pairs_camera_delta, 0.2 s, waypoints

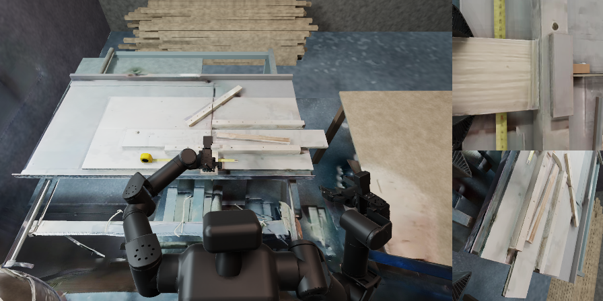R 441 127 1040, -30 -32 90, 92 -33 19, 108. L -89 90 1336, 0 21 98, 100 0 0, 90. Camera 1191, 0 -56 -83

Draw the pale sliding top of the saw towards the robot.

R: position x=-4 y=+1 z=+3 grip=-11 | L: position x=+1 y=+2 z=-1 rotation rx=-0.2 ry=+0.2 rz=+0.3 grip=-41
